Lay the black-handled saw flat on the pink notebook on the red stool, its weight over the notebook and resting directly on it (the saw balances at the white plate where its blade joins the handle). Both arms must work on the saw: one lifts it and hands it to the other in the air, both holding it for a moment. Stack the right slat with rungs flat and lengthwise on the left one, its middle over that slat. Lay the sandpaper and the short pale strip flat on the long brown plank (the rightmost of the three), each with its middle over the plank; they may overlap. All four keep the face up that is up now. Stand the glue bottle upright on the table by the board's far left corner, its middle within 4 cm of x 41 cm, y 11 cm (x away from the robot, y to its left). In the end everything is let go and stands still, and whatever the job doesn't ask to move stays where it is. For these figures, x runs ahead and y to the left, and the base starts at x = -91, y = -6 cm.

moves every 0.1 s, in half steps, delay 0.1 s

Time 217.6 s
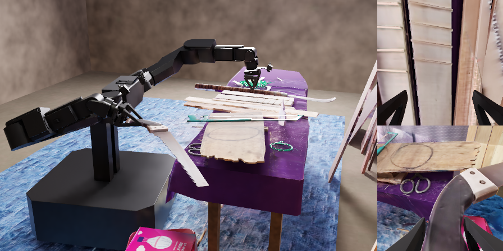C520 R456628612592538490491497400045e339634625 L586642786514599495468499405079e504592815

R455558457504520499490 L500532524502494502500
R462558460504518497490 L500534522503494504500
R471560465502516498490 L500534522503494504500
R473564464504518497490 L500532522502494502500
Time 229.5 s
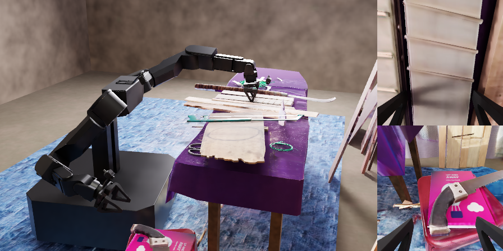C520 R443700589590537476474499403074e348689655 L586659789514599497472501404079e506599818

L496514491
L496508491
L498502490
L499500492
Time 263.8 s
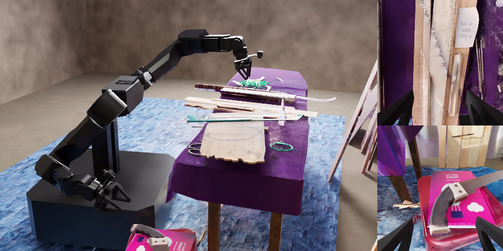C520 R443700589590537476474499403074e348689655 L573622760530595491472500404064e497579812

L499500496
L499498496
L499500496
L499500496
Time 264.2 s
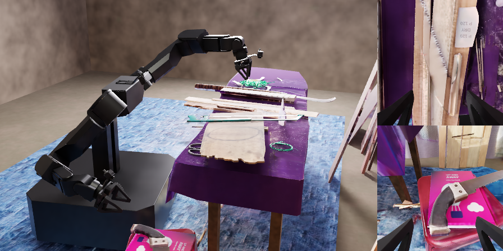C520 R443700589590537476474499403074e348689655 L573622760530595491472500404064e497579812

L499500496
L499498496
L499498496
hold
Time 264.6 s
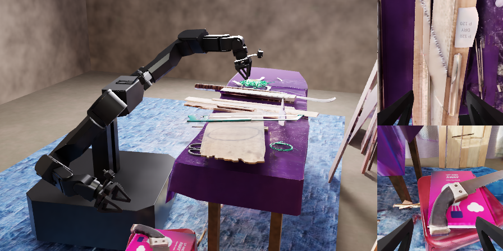C520 R443700589590537476474499403074e348689655 L573622760530595491472500404064e497579812

done
